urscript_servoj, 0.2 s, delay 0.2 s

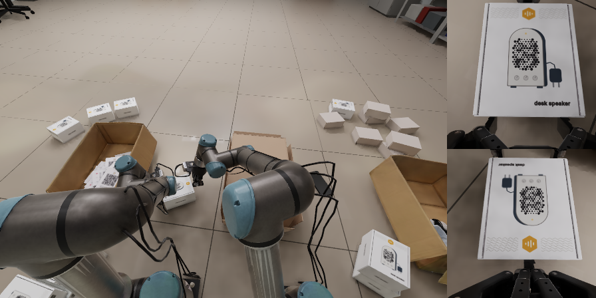R joints 114 -59 95 -125 -73 90, 492 225 53, -12 26 -96, 91 42 0, 0. L joints 102 -81 130 -142 -104 -103, 417 389 44, 10 -22 -97, -91 -42 0, 88. Camera -87 50 948, 69 3 -72, 6 -100 1
servoj([1.9978, -1.0324, 1.6503, -2.1890, -1.2772, 1.5711]) # right
rq_move(254) # right
servoj([1.7772, -1.4118, 2.2646, -2.4841, -1.8087, -1.8002]) # left
rq_move(0) # left

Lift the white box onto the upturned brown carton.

servoj([2.0062, -1.0310, 1.6492, -2.1899, -1.2786, 1.5801]) # right
servoj([1.7650, -1.4096, 2.2666, -2.4898, -1.8076, -1.8126]) # left
